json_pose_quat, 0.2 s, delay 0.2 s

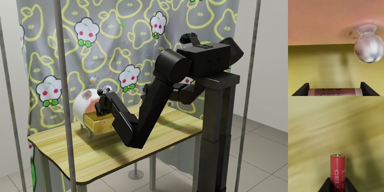R 584 -161 57, 28 -11 -95, -36 -93 0, 13. L 483 270 164, 63 -9 -77, -14 -99 -1, 50. Camera -940 1160 878, 72 -61 -34, -65 -76 0
{"right": {"position": [0.584, -0.161, 0.057], "rotation": [0.026, 0.972, -0.181, 0.151], "gripper": 0.013}, "left": {"position": [0.483, 0.270, 0.164], "rotation": [0.021, 0.939, -0.068, 0.336], "gripper": 0.050}}

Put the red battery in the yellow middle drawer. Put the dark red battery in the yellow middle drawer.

{"right": {"gripper": 0.000}, "left": {"position": [0.486, 0.267, 0.165], "rotation": [0.026, 0.938, -0.069, 0.338], "gripper": 0.039}}
